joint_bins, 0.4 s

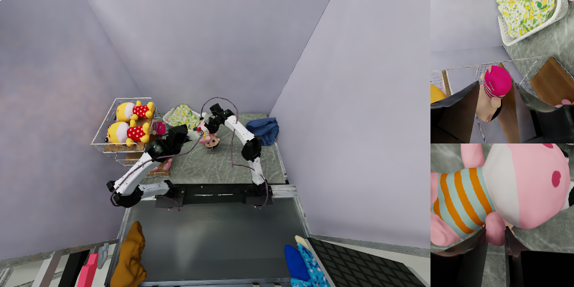R joints 34 127 129 -62 -20 -33, 405 21 193, 20 55 -81, 95 -30 3, 20. L joints -48 63 82 -55 -40 47, 266 208 379, 90 -2 -44, -43 -31 -85, 46. Camera -174 10 971, 52 -2 -86, -2 -100 1

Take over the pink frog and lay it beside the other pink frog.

140 129 131 119 119 110 0 115 108 79 155 128 155 139
